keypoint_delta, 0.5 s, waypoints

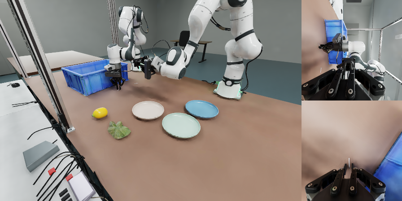R -281 466 1049, 0 100 0, -99 0 14, 22. L -85 230 954, -75 -1 66, 0 -100 0, 18. Camera 479, 0 49 87, 100 0 0

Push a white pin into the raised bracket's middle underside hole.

R500502498484499503514499499 L500499500500520500500485500
